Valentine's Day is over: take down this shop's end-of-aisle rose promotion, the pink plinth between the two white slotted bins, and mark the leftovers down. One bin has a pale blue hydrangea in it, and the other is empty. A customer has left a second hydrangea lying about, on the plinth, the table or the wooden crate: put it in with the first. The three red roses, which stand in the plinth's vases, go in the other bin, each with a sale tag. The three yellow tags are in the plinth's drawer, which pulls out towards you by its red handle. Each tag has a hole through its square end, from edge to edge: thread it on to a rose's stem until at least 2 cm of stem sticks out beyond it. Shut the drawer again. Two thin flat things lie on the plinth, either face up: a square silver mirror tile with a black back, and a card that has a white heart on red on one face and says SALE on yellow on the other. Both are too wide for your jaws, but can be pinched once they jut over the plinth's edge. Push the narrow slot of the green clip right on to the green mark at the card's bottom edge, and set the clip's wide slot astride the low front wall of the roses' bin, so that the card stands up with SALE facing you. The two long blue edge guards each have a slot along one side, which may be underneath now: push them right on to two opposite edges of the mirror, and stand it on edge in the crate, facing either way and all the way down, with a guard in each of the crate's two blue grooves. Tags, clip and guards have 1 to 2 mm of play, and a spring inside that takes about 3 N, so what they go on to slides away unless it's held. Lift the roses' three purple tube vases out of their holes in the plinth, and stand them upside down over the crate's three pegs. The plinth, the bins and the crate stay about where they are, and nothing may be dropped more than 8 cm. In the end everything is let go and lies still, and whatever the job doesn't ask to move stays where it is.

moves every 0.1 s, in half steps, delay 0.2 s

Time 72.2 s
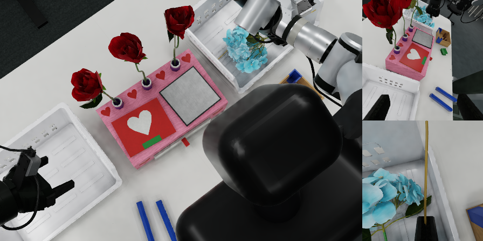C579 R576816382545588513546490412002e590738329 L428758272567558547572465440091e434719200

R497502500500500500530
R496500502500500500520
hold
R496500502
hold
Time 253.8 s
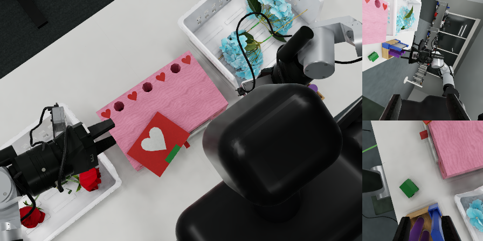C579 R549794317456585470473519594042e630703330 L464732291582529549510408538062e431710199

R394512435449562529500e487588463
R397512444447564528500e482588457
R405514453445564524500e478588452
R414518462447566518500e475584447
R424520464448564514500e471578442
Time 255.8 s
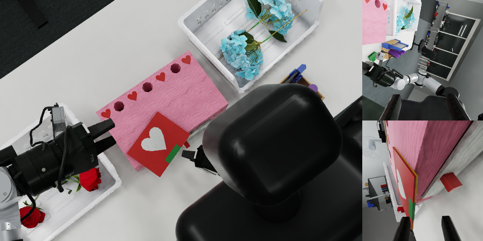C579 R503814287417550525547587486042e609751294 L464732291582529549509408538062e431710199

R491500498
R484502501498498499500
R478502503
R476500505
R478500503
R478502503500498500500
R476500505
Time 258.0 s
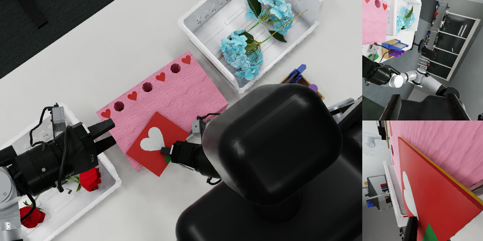C579 R487814290416550523548587486024e598753298 L464732291582529549509408538062e431710199

R502400504497494508481
R504410505492488514490
R506422512490482520500
R501420516490478527500
R505426521491478526500
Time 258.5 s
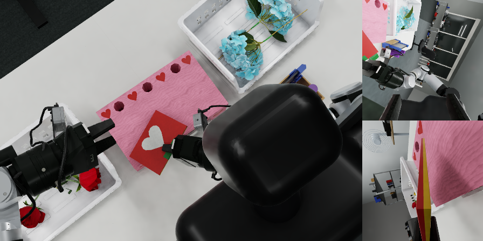C579 R487791290411543514541590484005e603749307 L464732291582529549509408538062e431710199

R504426518491476526496
R501424518490476527496
R504426518488478526496
R505428516488480526496
R505428516488480526496
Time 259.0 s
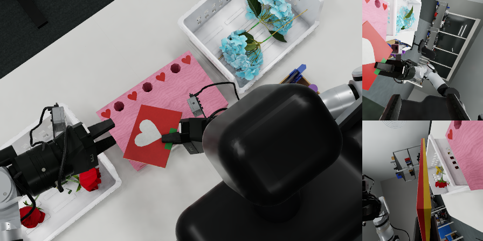C579 R488771293402519489521596480005e611743314 L464732291582529549510408538062e431710199

R504428515485480527496
R503426517485480527496
R501426516485480527496
R501424516487478528496
R499422514489478529496
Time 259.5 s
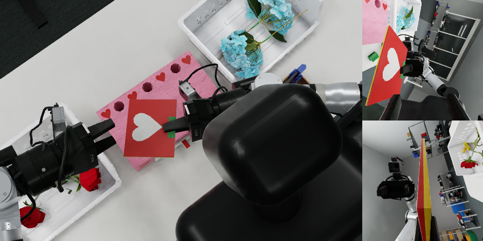C579 R489752296405493469503595470005e612744310 L464732291582529549510408538062e431710199

R498422516487480528496
R497452510493488517496
R496484505498498506496
hold
hold
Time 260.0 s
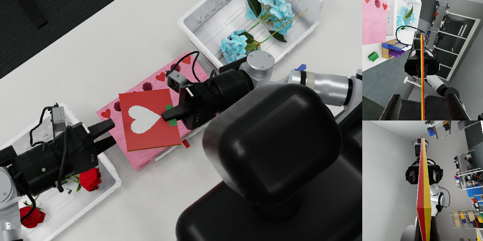C579 R489738298413474458491592462005e607746312 L464732291582529549510408538062e431710199

hold
hold
L509504504500500500478
L516508509500500500478
L514506508500500500488
L514504508
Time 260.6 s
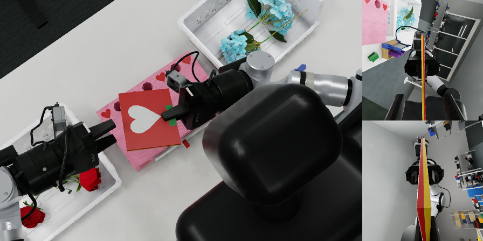C579 R489738298413474458491592462005e607746312 L465733292582529549510408538042e431711199

L515506511
L516506509
L514504508
L514504508
L514504508
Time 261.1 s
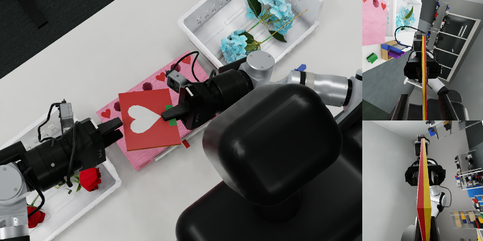C579 R489738298413474458491592462005e607746312 L468734294582529550510408538041e431712200

L512504507
L510504507
L510504507
L511504505
L509504504
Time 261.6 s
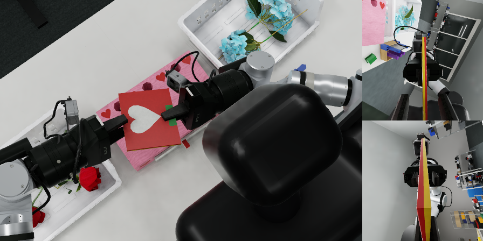C579 R489738298413474458491592462005e607746312 L470735296582529550510408538041e432713201

L508504506
L508502506
L509502504
L509502504
L509504504
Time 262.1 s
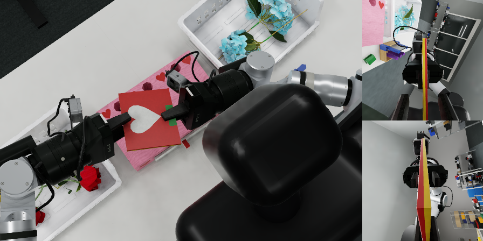C579 R489738298413474458491592462005e607746312 L472736297582529550510408538041e432714202

L508504506
L508504506
L508502506
L509502504
L506500502500498500460
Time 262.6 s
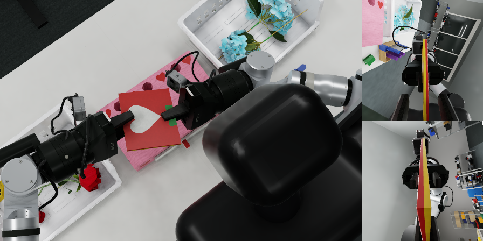C579 R489738298413474458491592462005e607746312 L473737298582529549510408538041e432715203

L503500500500498500460
L500502500500500500475
L500502500500500500495
hold
hold
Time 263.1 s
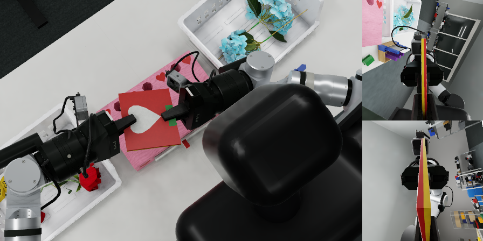C579 R489738298413474458491592462005e607746312 L474736298582529550509408538005e432715203

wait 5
R500498500500498500540
R500498500500498500540
R500502500503500500540
R500504500503500500540
R500504500501500498532
R500502500500500500517
R500502500500500500505
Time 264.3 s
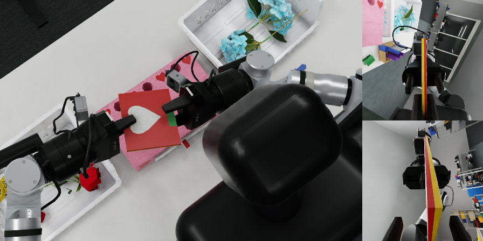C579 R489738299413474457491592462075e607745312 L474737298582529550509408538005e432715203

hold
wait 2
R537474500
R574450500
R564462500512498491500
R537486500522494484500
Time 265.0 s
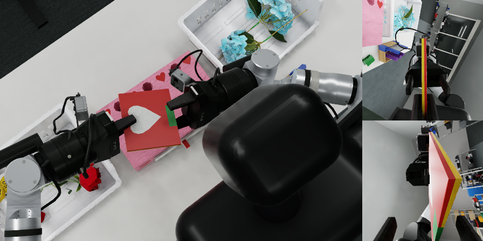C579 R496732298414473457490592462080e611741314 L474737298582529550509408538005e432715203

R523490499529492481500
R517490500531492481500
R517492500533490482500
R516494499533490479500
R516492499533490479500
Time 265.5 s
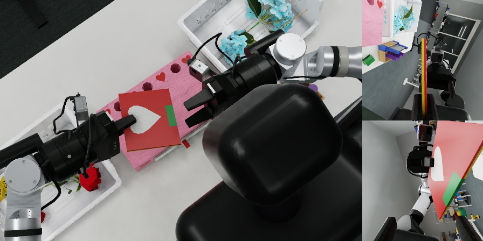C579 R503729298414498448507598484080e621725326 L474737298582529550509408538005e432715203

R517490500533488482500
R509494502520494490500
R502498501508498496500
hold
hold
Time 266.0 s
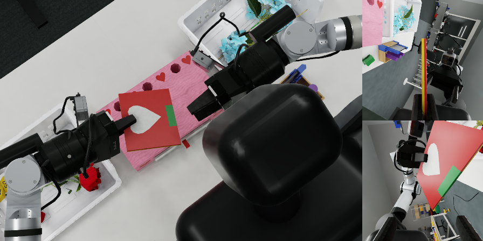C579 R506728298419519445520598504080e622708336 L474737298582529550509408538005e432715203

hold
hold
R501502498e501502498
R504510495501498498500e501504498
R507520490502496497500e500506497
R509534487505494494500e500510497
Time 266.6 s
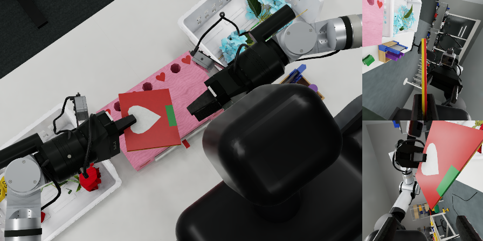C579 R506729298419520444521598505080e621708336 L474737298582529550509408538005e432715203

R512546484506492492500e498512496
R517554480507492490500e498512496
R521562478511490488500e498514496
R526570475511488485500e496516495
R530578472512488484500e496518495
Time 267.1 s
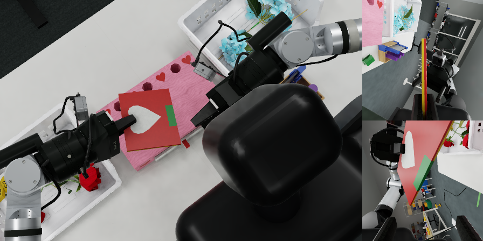C579 R510741293426531441528595514080e621711336 L474737298582529550509408538005e432715203

R533584472514486481500e495520494
R537590473515486479500e493522492
R541592475517486480500e493522492
R546596474520486480500e493522492
R550598479521486478500e493522492
